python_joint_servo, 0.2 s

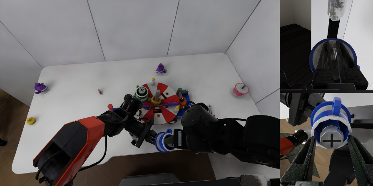R joints 58 91 -87 55 5 69, 159 -54 210, 18 44 -88, -14 -87 -46, 43. L joints -40 118 -65 3 -83 -128, 175 -25 151, -59 -80 -10, 81 -58 -11, 8. Camera 73 61 688, 51 -5 -86, -9 -100 0
right.servo_j([1.008, 1.585, -1.526, 0.968, 0.079, 1.211])
right.gripper.move(0.043)
left.servo_j([-0.691, 2.060, -1.129, 0.059, -1.441, -2.232])
left.gripper.move(0.008)

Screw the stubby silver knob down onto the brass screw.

right.servo_j([1.005, 1.582, -1.524, 0.958, 0.070, 1.211])
right.gripper.move(0.044)
left.gripper.move(0.000)
